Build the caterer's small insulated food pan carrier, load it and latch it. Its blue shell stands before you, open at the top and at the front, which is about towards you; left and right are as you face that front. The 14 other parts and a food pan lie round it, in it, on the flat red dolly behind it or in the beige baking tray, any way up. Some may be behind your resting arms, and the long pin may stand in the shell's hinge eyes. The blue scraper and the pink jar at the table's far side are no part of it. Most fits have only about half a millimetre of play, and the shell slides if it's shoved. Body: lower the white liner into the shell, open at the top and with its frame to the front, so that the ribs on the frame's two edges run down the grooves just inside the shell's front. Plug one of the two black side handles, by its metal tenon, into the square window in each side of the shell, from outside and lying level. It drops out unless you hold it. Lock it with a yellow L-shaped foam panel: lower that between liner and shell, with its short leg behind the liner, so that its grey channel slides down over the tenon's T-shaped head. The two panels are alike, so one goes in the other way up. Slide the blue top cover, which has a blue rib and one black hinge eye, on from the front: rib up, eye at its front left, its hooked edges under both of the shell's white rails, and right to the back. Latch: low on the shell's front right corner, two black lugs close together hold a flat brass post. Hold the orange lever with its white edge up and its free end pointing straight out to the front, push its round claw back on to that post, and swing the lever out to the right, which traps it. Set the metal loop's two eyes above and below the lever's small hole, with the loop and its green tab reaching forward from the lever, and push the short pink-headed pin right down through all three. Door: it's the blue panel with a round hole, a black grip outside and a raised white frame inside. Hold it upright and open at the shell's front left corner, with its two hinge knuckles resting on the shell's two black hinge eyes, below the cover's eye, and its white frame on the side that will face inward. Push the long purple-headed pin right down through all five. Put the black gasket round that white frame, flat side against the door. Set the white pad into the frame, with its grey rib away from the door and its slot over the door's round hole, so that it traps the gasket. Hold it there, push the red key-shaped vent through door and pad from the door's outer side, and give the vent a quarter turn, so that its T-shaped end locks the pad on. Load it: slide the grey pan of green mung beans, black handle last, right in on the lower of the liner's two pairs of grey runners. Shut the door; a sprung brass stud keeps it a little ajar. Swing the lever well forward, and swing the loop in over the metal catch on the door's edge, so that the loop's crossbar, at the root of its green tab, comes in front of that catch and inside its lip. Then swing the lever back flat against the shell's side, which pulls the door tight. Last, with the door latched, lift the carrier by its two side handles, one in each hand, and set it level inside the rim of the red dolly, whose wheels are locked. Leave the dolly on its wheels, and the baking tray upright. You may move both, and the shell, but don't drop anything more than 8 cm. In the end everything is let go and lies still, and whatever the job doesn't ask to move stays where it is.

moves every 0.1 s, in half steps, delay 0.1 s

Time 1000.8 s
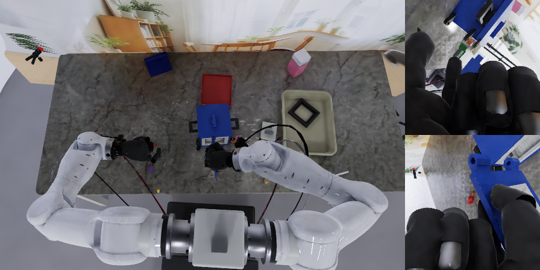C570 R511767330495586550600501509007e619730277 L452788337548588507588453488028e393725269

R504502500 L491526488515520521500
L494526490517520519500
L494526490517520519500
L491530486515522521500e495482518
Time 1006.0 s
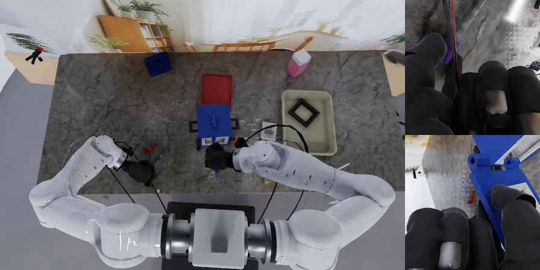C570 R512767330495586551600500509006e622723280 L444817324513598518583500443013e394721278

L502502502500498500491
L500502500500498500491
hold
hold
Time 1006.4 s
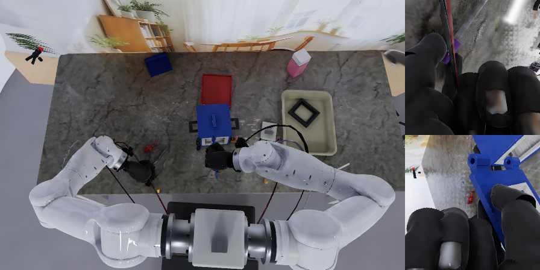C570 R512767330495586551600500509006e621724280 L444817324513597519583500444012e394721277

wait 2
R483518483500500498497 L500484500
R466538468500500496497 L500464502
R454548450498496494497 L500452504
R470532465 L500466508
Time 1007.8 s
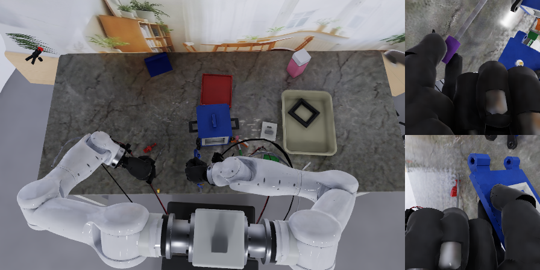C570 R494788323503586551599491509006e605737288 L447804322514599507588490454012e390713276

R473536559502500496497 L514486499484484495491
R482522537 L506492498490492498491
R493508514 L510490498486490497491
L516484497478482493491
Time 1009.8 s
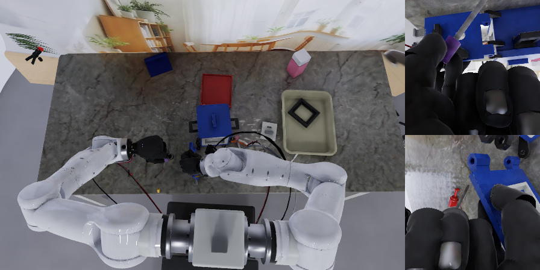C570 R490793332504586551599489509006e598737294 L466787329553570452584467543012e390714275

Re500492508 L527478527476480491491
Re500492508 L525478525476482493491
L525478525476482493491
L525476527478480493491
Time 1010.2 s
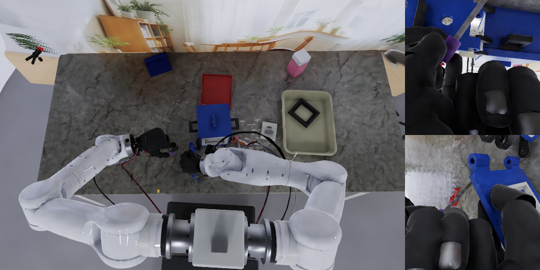C570 R490793332504586551599489510006e598736295 L471783334564558449574473561012e390715275

L525474527478480491491
L525474529478480491491
L523476529478482493491
L523478525480484493491
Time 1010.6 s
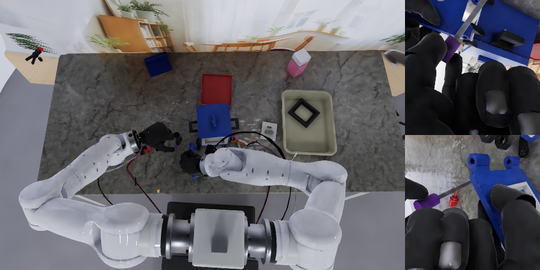C570 R490793332504586551599489510006e598736295 L476779340574545450562482576012e390715276

L517484515488490497491
L513488515488490497491
L509488520486486495491
L509490518488488495491
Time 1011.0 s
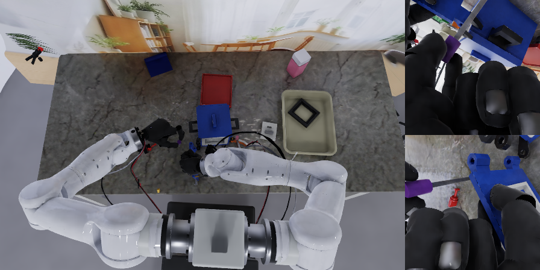C570 R490793332504586551599489509006e598736295 L479776343581536453553490584012e390715276

L507494512492494496491
L505494512492494498491
L505494516490490496491
L505492516490490496491
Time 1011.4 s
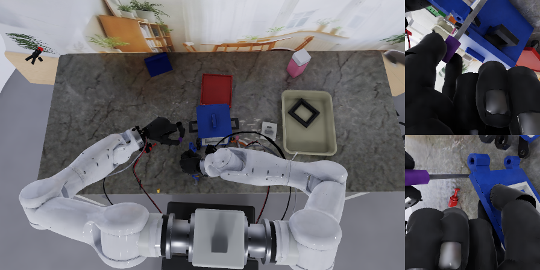C570 R490793332504586551599489509006e598736295 L480776346584531456548495588012e391715276

L505494516490492496491
L505494512494494496491
L502496506
L502496502
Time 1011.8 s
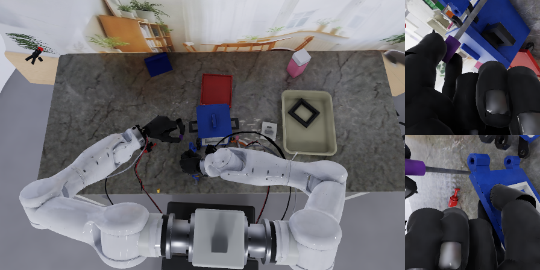C570 R490793332504586551599489509006e598736295 L480775348587527459543500590012e391715277

L502496502
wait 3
R504500508496500504497
R507502516494502508497
R507502520496502506497
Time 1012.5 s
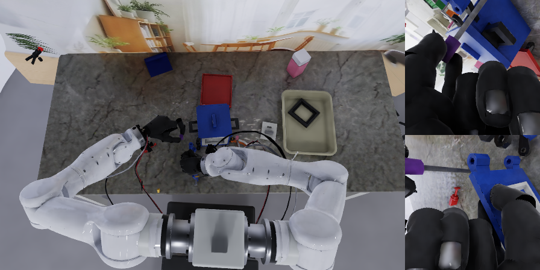C570 R490793332502587549599492510006e599736295 L481775348587526459543500590012e391715277

R506502510
R506502506
R506504504
R502506502
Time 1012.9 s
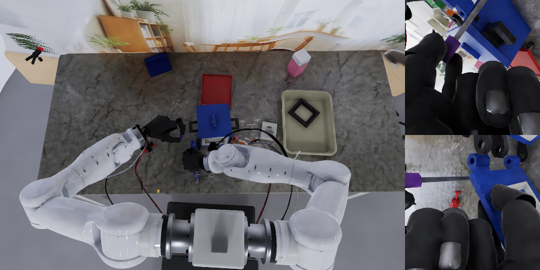C570 R491794334501588548599494509006e600735295 L481775348587526459543500590012e391715277

R504504500
R504502498
R506500498
R508500498
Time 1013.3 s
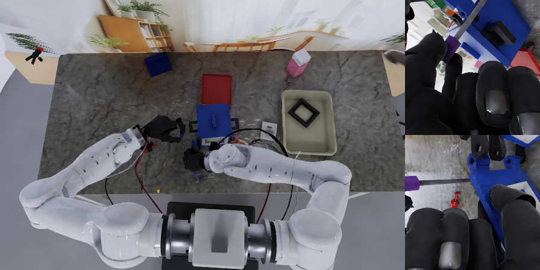C570 R492795335501587548599494509006e601735294 L481775348587526459543500590012e391715277

R508500500
R508500500
R506500500
hold
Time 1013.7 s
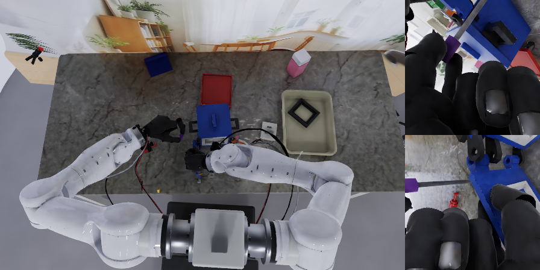C570 R493795334501588548599494509006e602734294 L481775348587526459543500590012e391715277

hold
hold
R502500500500500502497 L510474508
R502500500498500504497 L521446517
R502498498498502506497 L525436521
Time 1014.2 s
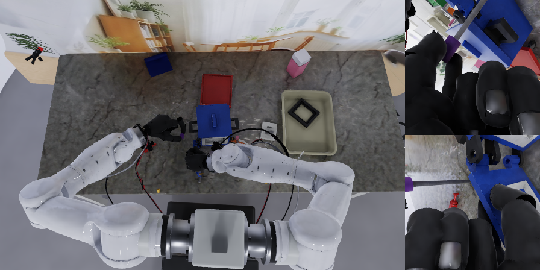C570 R494794335500588548599495509006e603734294 L482772349587526459542501591012e390714277

R502498500498502508497 L527436515502500498491
R504500500498500508497 L527438511
R504500500498500506497 L524444509502500498491
L514462505
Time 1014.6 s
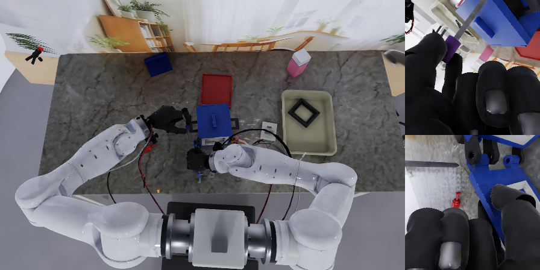C570 R494794334497588547600499509006e604734292 L487759352588525459542500591012e390712278

R502500502500502504497 L518482493
R502500502 L523492485500500498491
R504500500498500504497 L525492483
R504498500 L521500483
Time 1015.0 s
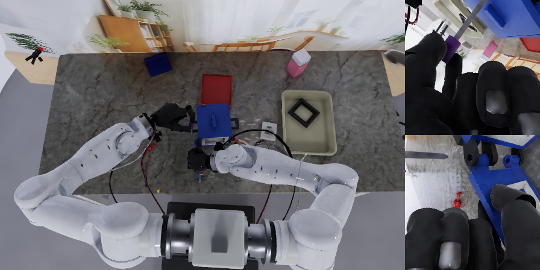C570 R495794334495588547600501509006e605734292 L491755352588524460542498591012e390711278

R502500502 L517500485498502500491
R502500502500502504497 L513502487
L513500489
L513500487498502498491
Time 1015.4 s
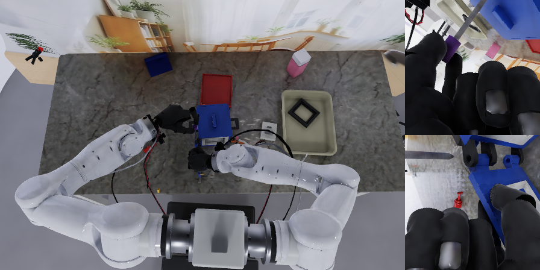C570 R495794334494588547600503508006e606733291 L495754350588524459542498591012e390711278

L510502490
R504498502500500504497 L504504494
R508498502500500506497 L500504496
R506500502 L500504496
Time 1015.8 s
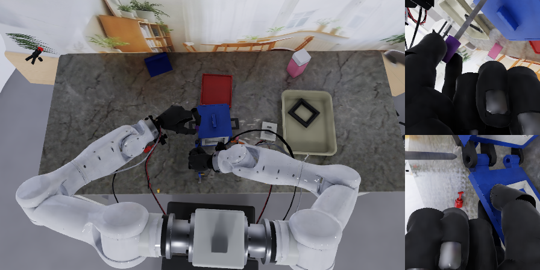C570 R496794334492588547600504508006e606733291 L496754349588523459543498590012e390712278

L500504496
hold
hold
hold
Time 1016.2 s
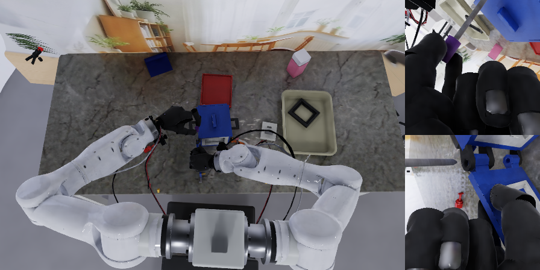C570 R496794335492588547600505508006e607733290 L496754348588522458543499590012e390712278

hold
R500500500498500500497 L500502500
L498506500
L498510500
L500512500
L502514500
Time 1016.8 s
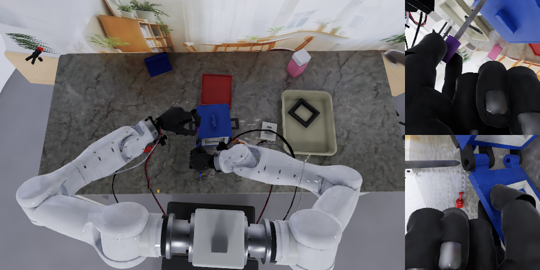C570 R496794335492588546600505508006e607733290 L496755348588522458543499590012e390712278

L502516500
L500516500
L500516502
L500512502
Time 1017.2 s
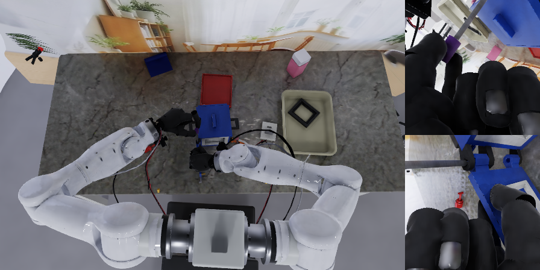C570 R496794335492588546600505508006e607733290 L496758348588522458543499590012e391713279

L500512500
L500514500
L500512500
L500506500
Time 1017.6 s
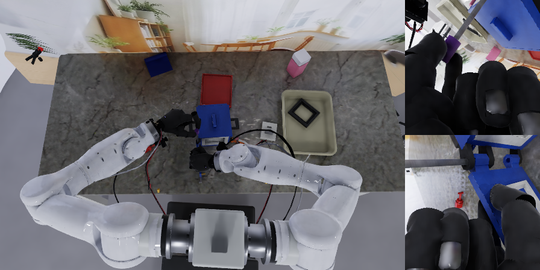C570 R496794334492588546600505508006e607733290 L496760348588522458543499590012e391714279

hold
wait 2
L502510500
L500520500
L500524500
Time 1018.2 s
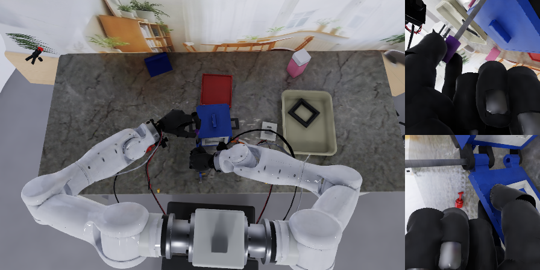C570 R496794335492588546600505508006e607733290 L496762348588522458543499590012e392715279

L500524500500500502491
L500534500
L500544500
L500550500
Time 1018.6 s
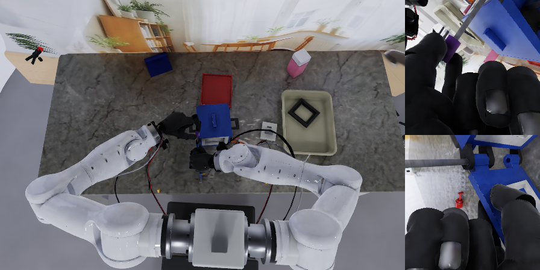C570 R496794335492588546600505508006e607733290 L496768348588523458543498590012e393718280

L500548500
L500538500
L498530500
L500526500
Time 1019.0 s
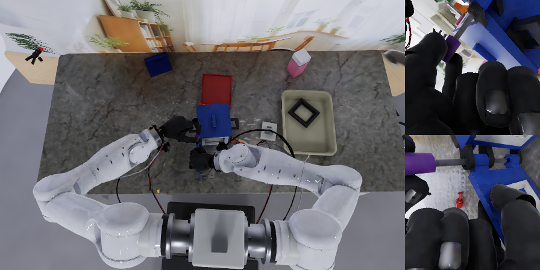C570 R496794335492588546600505508006e607733290 L496776348588523458543499590012e396722281

L500526500
L500524498
L500518500
L500516500
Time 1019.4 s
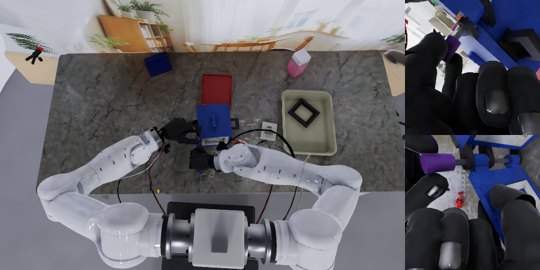C570 R496794335492588546600505508006e607733290 L496781348588523458543499590012e397724282

L498516500
L498516498
L500516500
L498514500
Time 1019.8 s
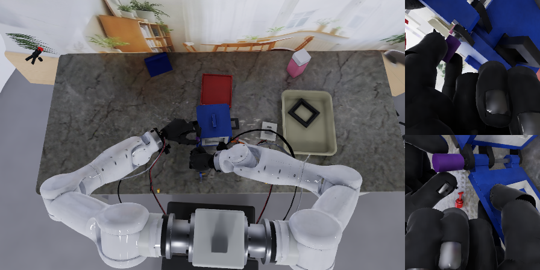C570 R496794335492588546600505508006e607733290 L496783348588523458543498590012e398725282

L498510498
L498504498
L498504500
L498504500
L498504500
L498504500
L498504500
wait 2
L498502500500500502515
L498502500500500502515
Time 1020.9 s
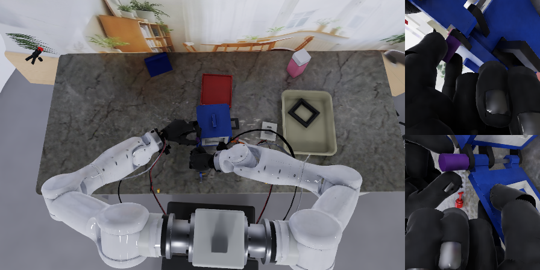C570 R496794335492588546600505508006e607733290 L496784348588523458543499590012e399726283

L498502500500500500508
L504492502
L504494500
L504494500
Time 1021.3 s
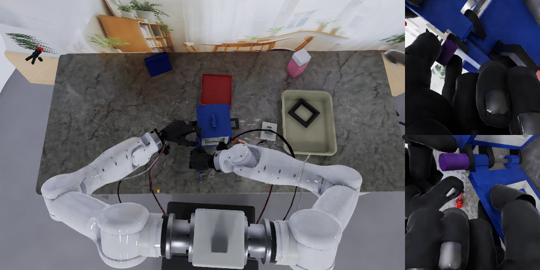C570 R496794335492588546600505508006e607733290 L495785348588524458543499590020e398726283

L502496502
L502496502
hold
hold
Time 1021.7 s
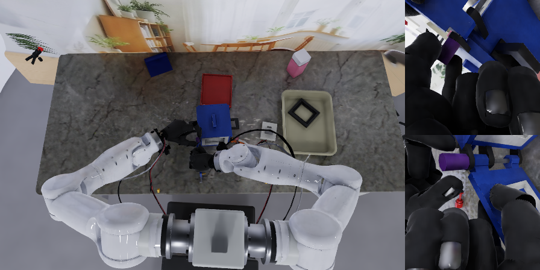C570 R496794335492588546600505508006e607733290 L496785348588523458543499590020e398726283

hold
R500500500498500502515 L494482502
R500500500498500502515 L490468506
R500500500500500500508 L488466509
L492480506
L492484504
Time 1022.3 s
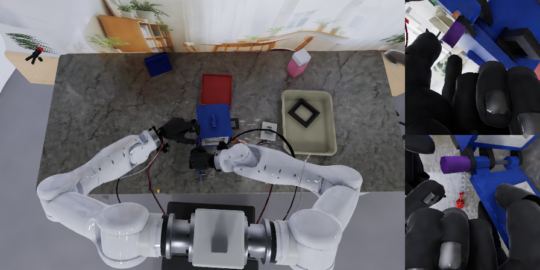C570 R496794335491588546600506508014e607733290 L495780349588523458543499590020e397723282

R498502496 L492484504
L492482506
L494484504
L492486504
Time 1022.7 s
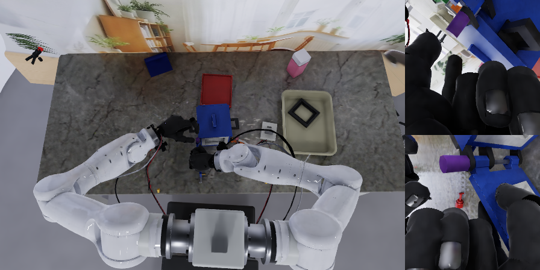C570 R496794335491588546600506508014e607733290 L493776349588523458543499590020e395721281

L492486504
L494486504
L496492502
hold
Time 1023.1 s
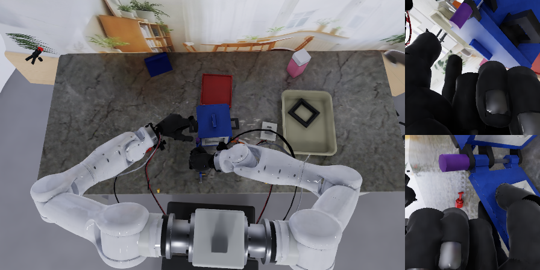C570 R496794335491588546600506508014e607733290 L493774350588523458543499590020e395720281

hold
hold
R502476502500500500511
R504454504500500500511
R505438512502500500506
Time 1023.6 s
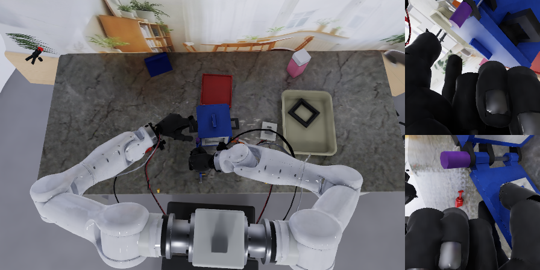C570 R496792334491589545600506508022e608732290 L492774350588523458543499590020e394720281

R505438512
R527462519498514508500
R549488528495528516500
R565506527491534514500
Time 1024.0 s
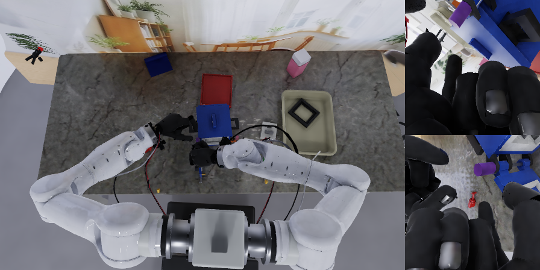C570 R499783337490589545599510502024e611730289 L492774350588523458543499590020e394720281

R565504525491534514500
R565502525491534516500
R565504525491534516500
R565504527491532514500
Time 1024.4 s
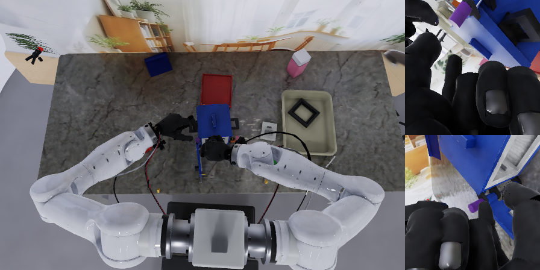C570 R512783342489591541595522477024e619728280 L492774350588523458543499590020e394720281

R565504525491532514500
R565504527493534514500
R565506527491534514500
R565504525491532516500
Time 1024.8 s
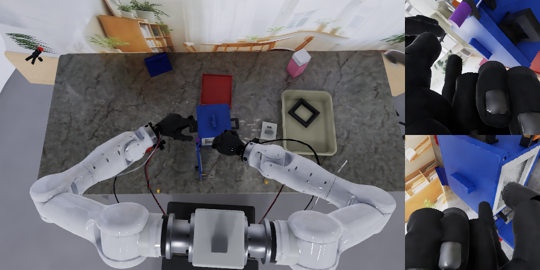C570 R524784347488592537583530454024e624726272 L492774350588523458543499590020e394720281

R567504527491532514500
R567506527491532514500
R565504529493534514500
R565506527491534514500
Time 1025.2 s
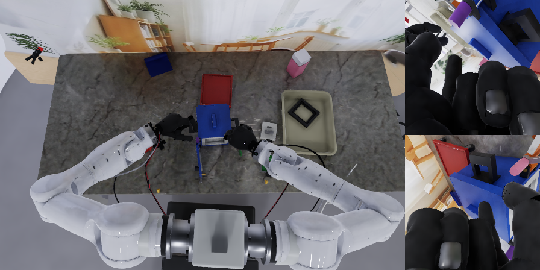C570 R537784353484593534566536434024e627724267 L492774350588523458543499590020e394720281

R565504525491532514500
R567504527493532514500
R565506527493532514500e503502480
R563514527491532514500e499508482
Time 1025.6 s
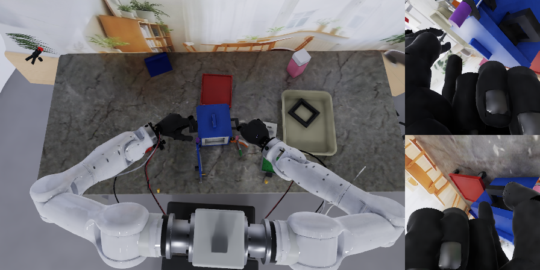C570 R549785358481593532544537418024e628722264 L492774350588523458543499590020e394720281

R563518527491534516500
R563520527491534516500
R561522527491532516500
R561522527493532514500
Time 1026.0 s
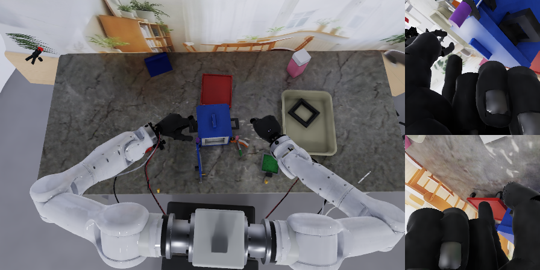C570 R562789363477592531518535408024e628724261 L492774350588523458543499590020e394720281

R563522527493532514500
R561522527491532516500
R563522529491532516500
R563520529491532516500
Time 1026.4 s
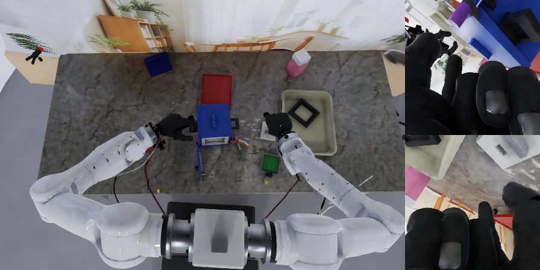C570 R574793368473591530492529405024e627726261 L492774350588523458543499590020e394720281

R565520529491534514500
R563522529493534514500
R561522527493532516500
R563520527491532516500
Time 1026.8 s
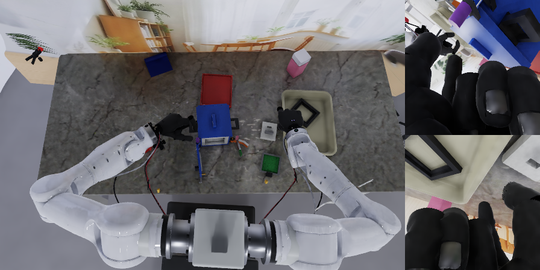C570 R586798374469590531467520408024e624730261 L492774350588523458543499590020e394720281

R565518529491534516500
R539506522496520508500
R533506518498516508500
R537510520496520510500
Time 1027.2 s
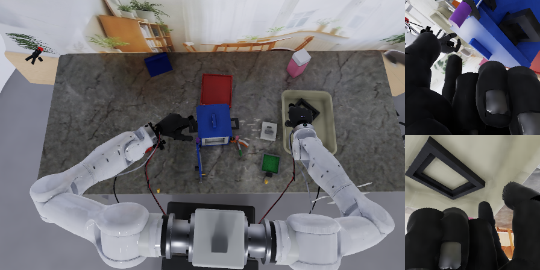C570 R596802378467589532449511415024e622733263 L492774350588523458543499590020e394720281

R541510520494522508500
R523502515498512506500
R519500513498510506500
R521502511498510506500
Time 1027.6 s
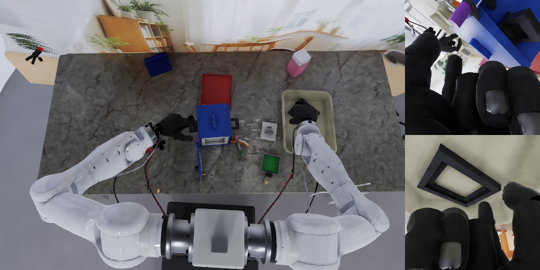C570 R602804380465588533439506421024e620735265 L492774350588523458543499590020e394720281

R523502511498510504500
R518502509498510504500
R515500511498508504500
R515500511498508504500
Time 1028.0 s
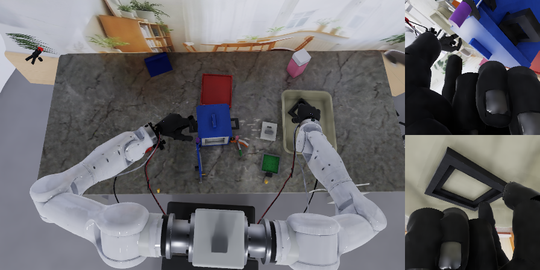C570 R605805382465587534433502425024e619736266 L492774350588523458543499590020e394720281

R516500509500508504500
R514500507500506504500
R510498506
R504496506
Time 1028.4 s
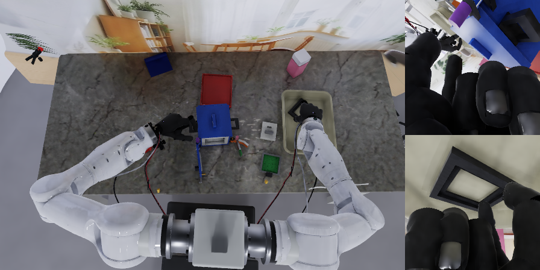C570 R608806383464587535430500428024e618736267 L492774350588523458543499590020e394720281

R500496504
R500498502
hold
R500498502
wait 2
R500514502500500500487
R498526502500500500487
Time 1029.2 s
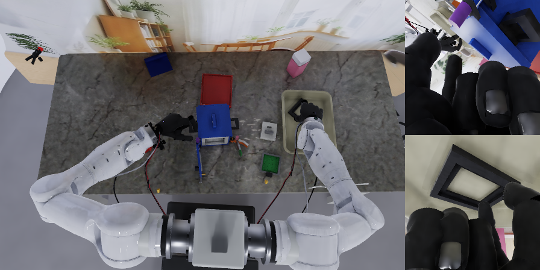C570 R608806383464586535430500428022e618737267 L492774350588523458543499590020e394720281

R498530500500500500495
R498524500
R498518500
R498516500
